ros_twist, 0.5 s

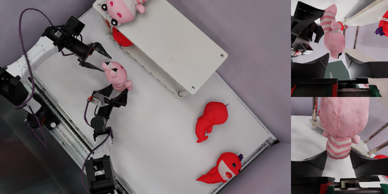R 374 129 109, 89 45 7, 37 -81 46, 77. L 396 230 220, 27 -81 -51, 94 34 -4, 60. Camera 394 -41 1191, 4 5 -100, 75 -66 0

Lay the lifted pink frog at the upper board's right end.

right_twist: {linear: {x: 0.000, y: 0.000, z: 0.000}, angular: {x: 0.00, y: 0.00, z: 0.00}}
right_gripper: {position: 0.037}
left_twist: {linear: {x: 0.000, y: 0.001, z: 0.001}, angular: {x: 0.00, y: 0.00, z: 0.00}}
left_gripper: {position: 0.060}
